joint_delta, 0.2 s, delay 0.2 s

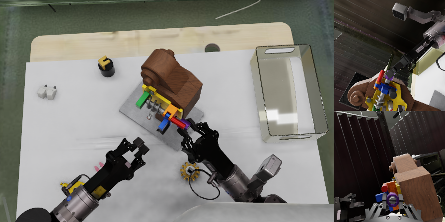R joints -13 15 -36 -75 42 -52 38, 321 14 230, 64 63 44, 76 -58 -28, 22. L joints 39 32 7 -105 57 -39 19, 285 117 215, 68 -73 2, -30 -30 -91, 23. Camera 112 64 964, 32 -1 -95, -3 -100 0

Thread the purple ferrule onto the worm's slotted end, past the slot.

R495474529507487515522478 L500500500500500500500499
